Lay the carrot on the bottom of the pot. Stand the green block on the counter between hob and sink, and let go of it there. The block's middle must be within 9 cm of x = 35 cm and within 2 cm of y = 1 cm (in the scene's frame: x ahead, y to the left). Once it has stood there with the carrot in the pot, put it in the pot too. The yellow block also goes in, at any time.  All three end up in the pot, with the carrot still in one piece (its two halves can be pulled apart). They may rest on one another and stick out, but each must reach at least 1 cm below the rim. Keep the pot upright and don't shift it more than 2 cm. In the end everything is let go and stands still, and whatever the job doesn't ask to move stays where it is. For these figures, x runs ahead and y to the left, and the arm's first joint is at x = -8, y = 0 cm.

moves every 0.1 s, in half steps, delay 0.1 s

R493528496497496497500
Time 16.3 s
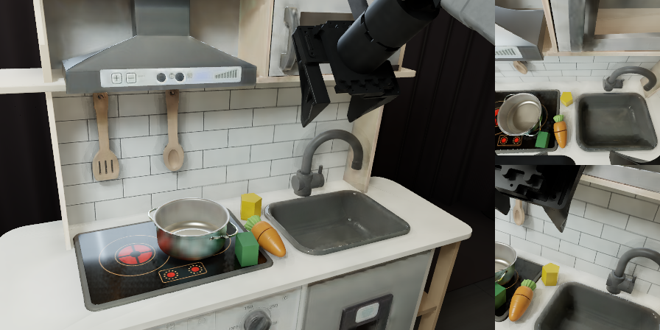C523 R530543392471566570592498540074

R484558490493492496500
R481606493486490492490
R475644501480488486490
R466676515473486482488
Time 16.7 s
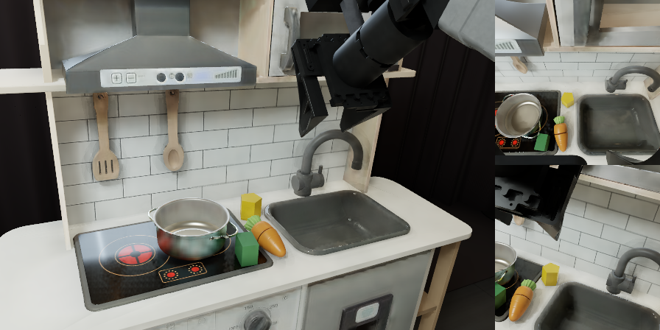C523 R528550393470565570591498541063

R462696519468484481493
R461672524471482484500
R461650518473482485500
R469598509481486491500
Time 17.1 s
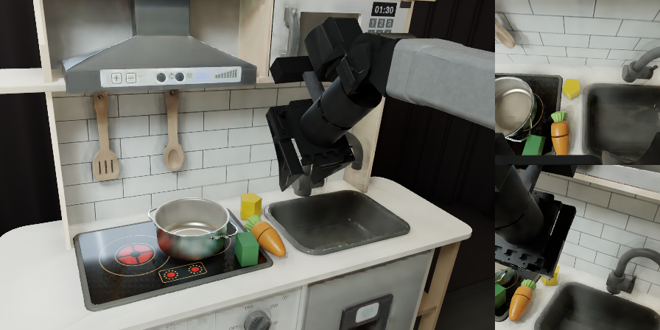C523 R522574399470573562589497546055

R477562503489488495500
R489544495490492496500
R493544490490492496500
R494544489489494495500
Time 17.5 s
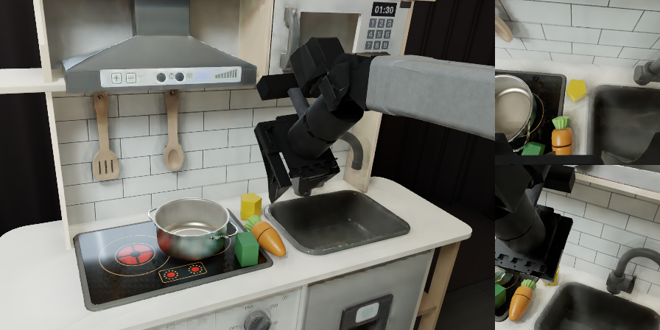C523 R519578401468574560587497549054

R495546487489494495500
R498546487487494493500
R498546487487494493500
R497538489490496493500
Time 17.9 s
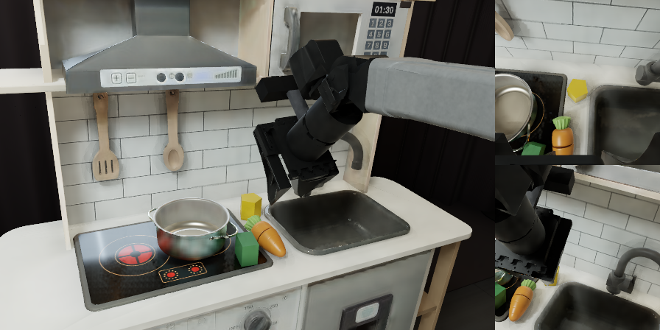C523 R519580401468574559587497550054

R498524490493498496500
R498510493
hold
hold
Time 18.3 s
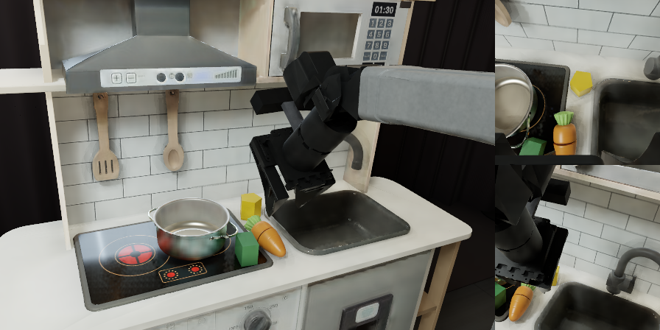C523 R519584400469577556586497552054

R503510511497500503500
R502518524496498504500
R478544515492490500500
R459560502489484497500
R460560498491488495500
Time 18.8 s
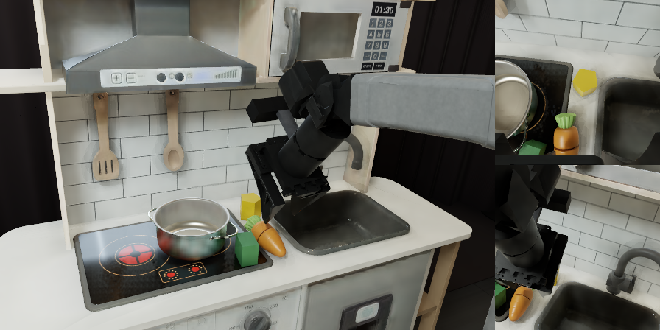C523 R517589401467580551584500554054

R467554497494492494500
R480534506501498499500
R490518516
R499510513
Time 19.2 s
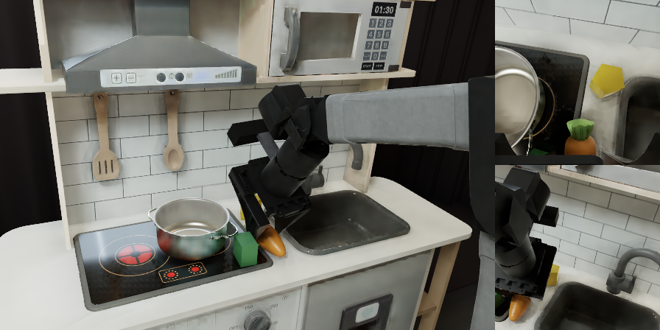C523 R512597400466582547581500559054

R500508508
R500502508
R500500508
R500498508
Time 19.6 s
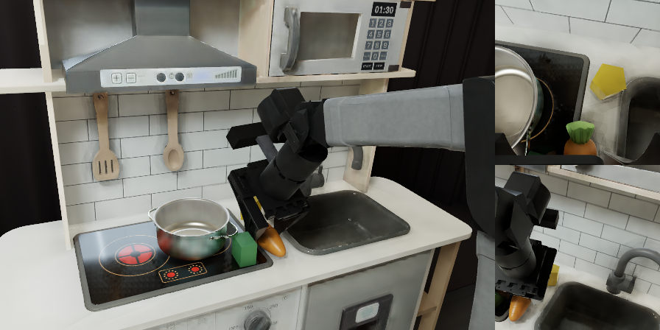C523 R512599400466582546581500559054

R500498508
R500500506
R499500504
R500500503
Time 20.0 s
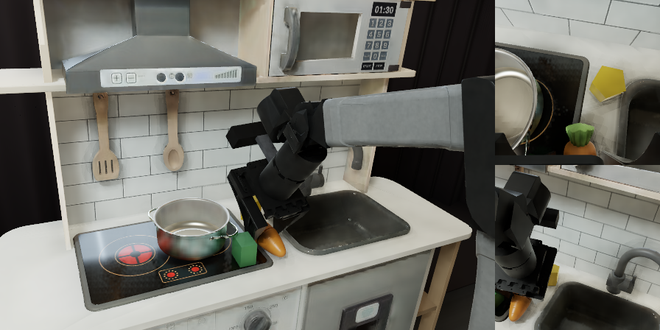C523 R511599401466581547581500559054

hold
hold
R500498500500500500460
R500498500500500500460
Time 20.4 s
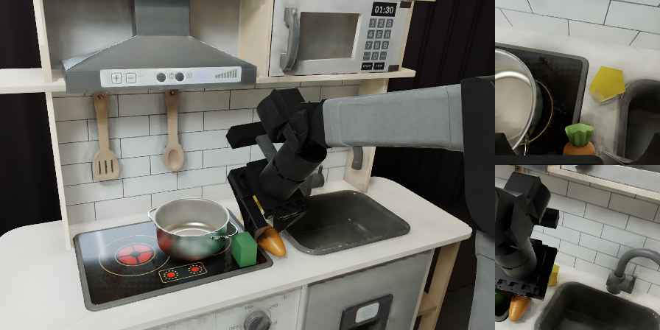C523 R511599401466581547581500558047

R500498500500500500460
R499498499499500501467
R499498499500500503467
R499498499500500503467
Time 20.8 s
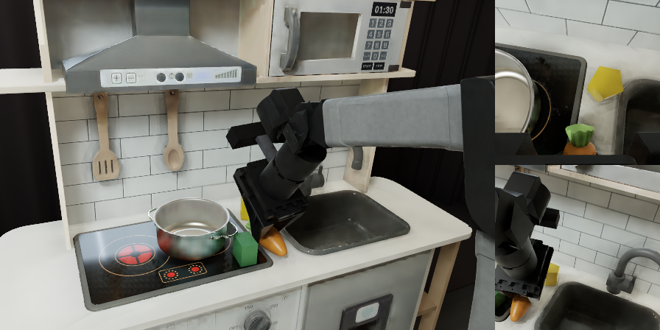C523 R512599401467581548581499558033

R509446508509504505490
R519394518517506511490
R527386509523508514490
R530384506533510518490
R508398488533508518490
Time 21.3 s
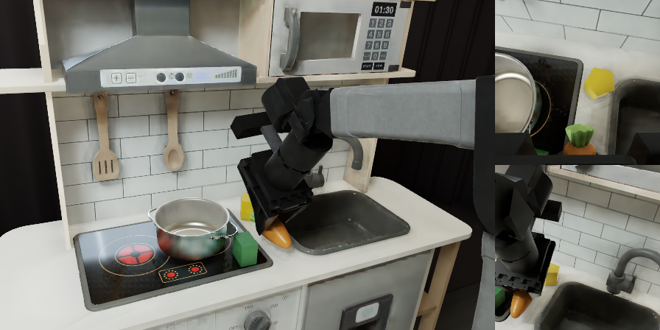C523 R513592401467579551582498557033

R487424471527504515490
R465442467519508512490
R450444466517510511490
R423444471510516510490
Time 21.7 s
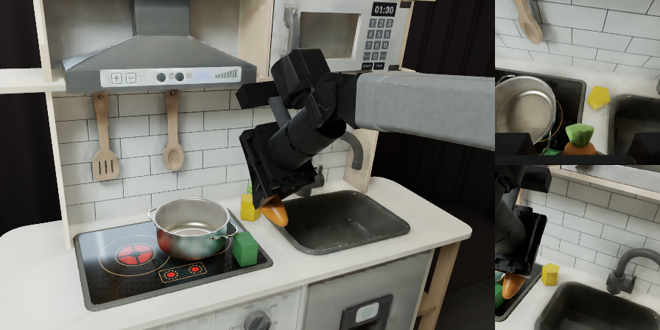C523 R508580397461569561583497556033

R405442476504520507490
R398448483497524506490
R405468487494528506490
R442498492493528502490
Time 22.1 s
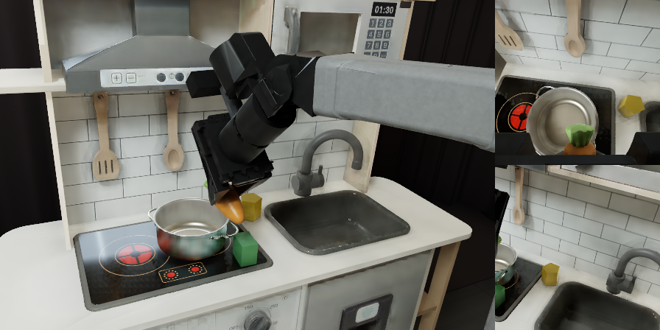C523 R490576390465571560585498552033

R467512494493526499490
R490502502497520500490
R496486510502514504490
R497472511506510508490
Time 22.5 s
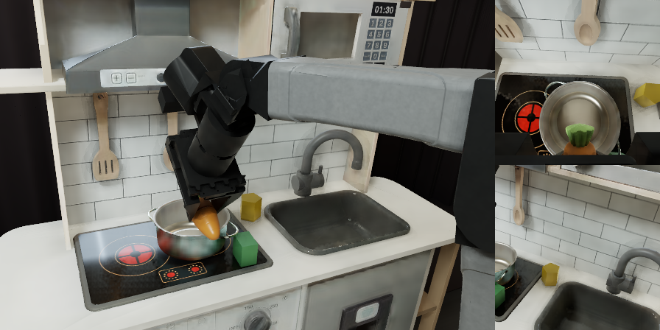C523 R487582388472576559589498545033

R496468510507506507490
R497470509506504506490
R497470509506504506490
R497476506504502504490
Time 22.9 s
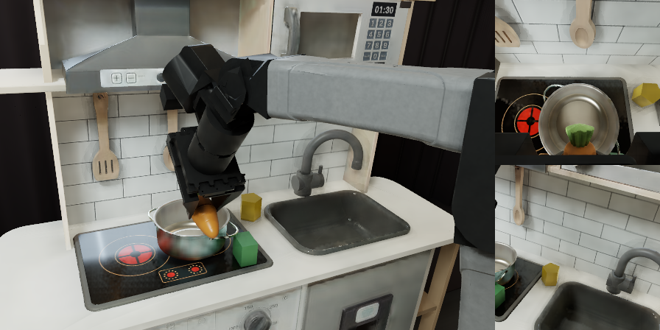C523 R486580389473575560590498543033

R500488503
R501494501
R503496500
hold
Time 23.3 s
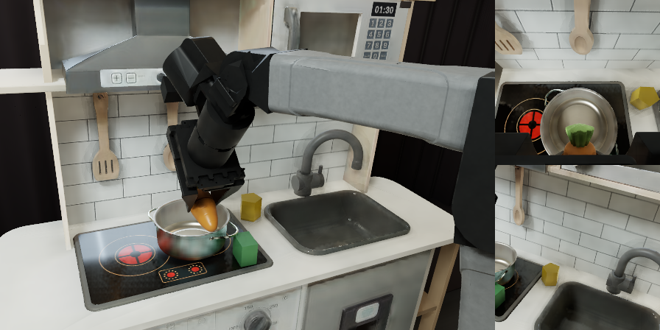C523 R486578390472574562591499542033

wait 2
R506498503513498504490
R511500505523498508490
R509500525538498512490
R504500540548498513490
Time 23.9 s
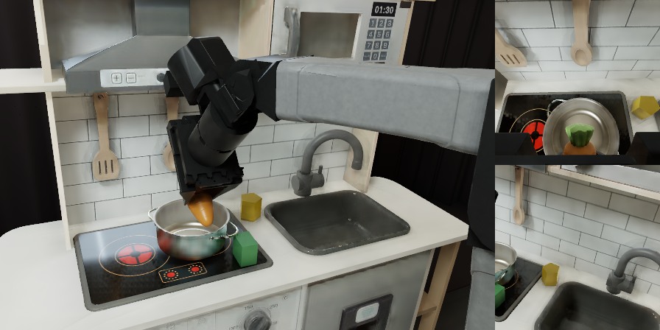C523 R484576393467565569591502542033

R506524558541502503490
R520558563525506491490
R515558548504506487490
R507556537490504488490
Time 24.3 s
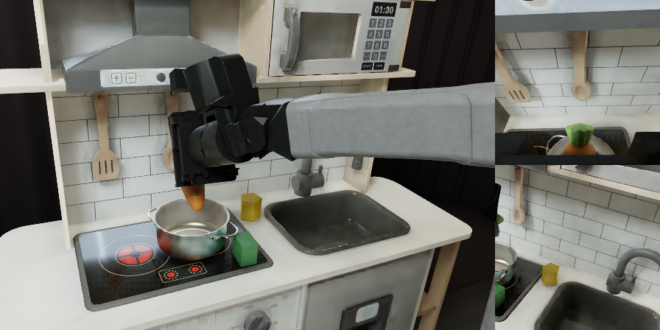C523 R481573402462542582591502541033

R502566518476500485490
R495558511470498488490
R492558500466498490490
R487564493464496491490
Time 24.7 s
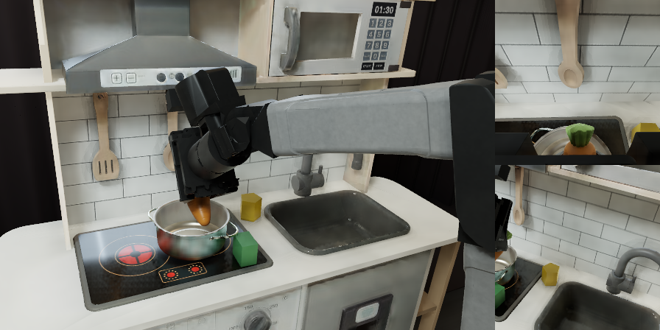C523 R483583404469557576592497540033

R486566489467496491490
R487564488470496494490
R493550493480498498490
R497538497487498499490
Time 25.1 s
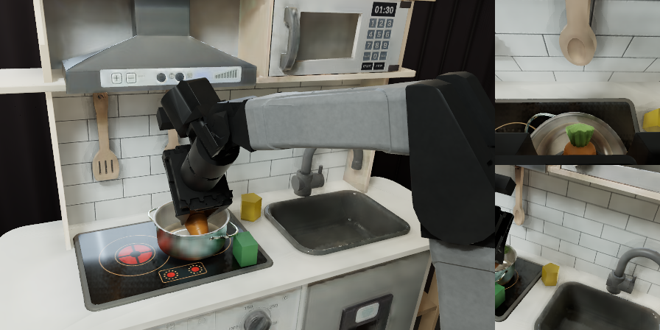C523 R482592402472570565591497542033

R500526500492500500490
R501522501493500499490
R501522501493500499490
R500522503
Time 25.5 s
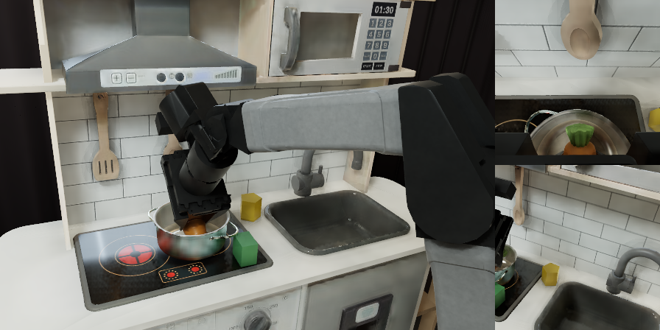C523 R482594401472572564591498542033

R500518503
R502516504
R500514503
R500508503
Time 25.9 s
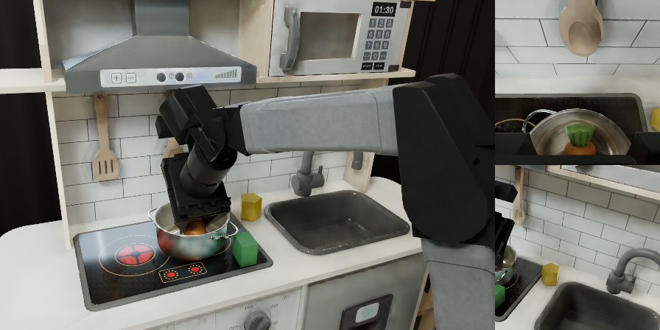C523 R482596401472573563591499542033

R500504500
R500504500
R501504499
hold
R501504499
hold
R501504499
R501504499
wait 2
R494484500504498504514
R487464499509498505513
R484438493512496508512
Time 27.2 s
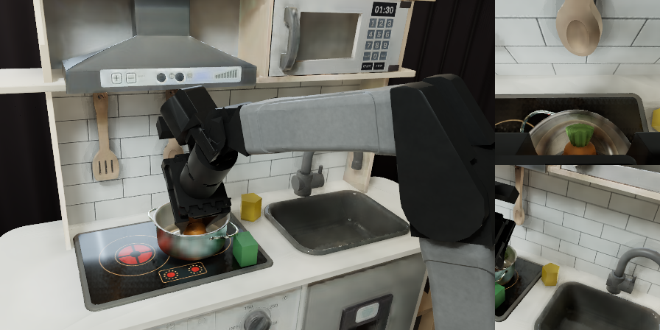C523 R482596402472573562591499542040

R483410489516494510500
R492412482520494511500
R501420473523494511500
R509424467526496511505
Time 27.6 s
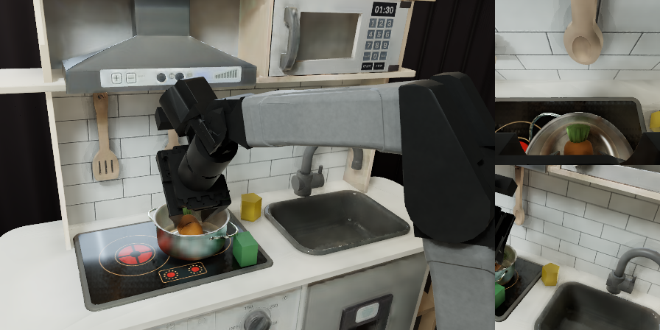C523 R480590401469570564590501543044

R520438464527498506505
R527442460533498509515
R533440454538498512512
R551446444540498510506
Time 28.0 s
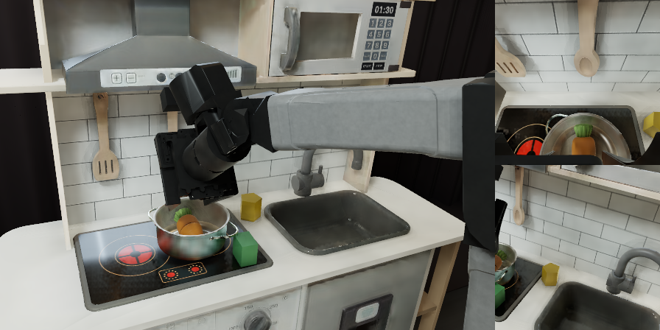C523 R481581397462557573590503544059

R564456439540500510500
R586490433534502508500
R599518428530504503500
R604550434520512500500
